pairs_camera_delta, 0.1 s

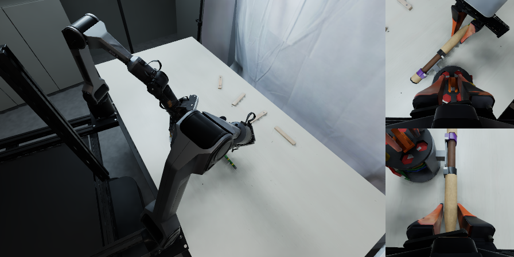R 97 67 776, -27 22 94, 85 -41 34, 26. L -25 -8 769, 41 64 66, -24 77 -59, 25. Camera 688, 1 -61 -79

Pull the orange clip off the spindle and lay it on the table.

R: rotation rx=+0.0 ry=+0.0 rz=+0.1 grip=-26 | L: position x=+0 y=+0 z=+0 rotation rx=+0.0 ry=-0.1 rz=+0.0 grip=-1
